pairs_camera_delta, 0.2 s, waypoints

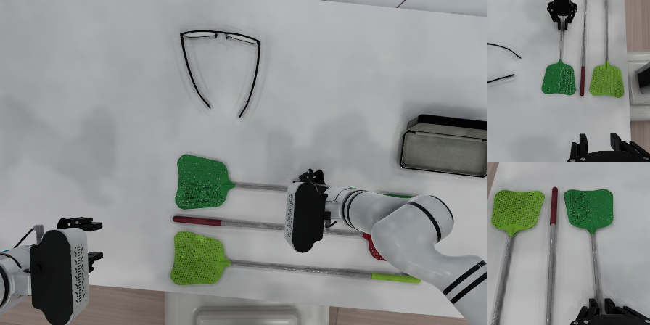R 104 53 847, -32 -7 95, 8 -100 -5, 17. L -228 119 679, 24 -5 97, 0 100 5, 39. Camera 860, -2 5 -100

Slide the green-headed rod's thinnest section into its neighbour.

R: position x=+2 y=+1 z=-8 rotation rx=+0.1 ry=+0.0 rz=-0.1 grip=+1 | L: grip=+1
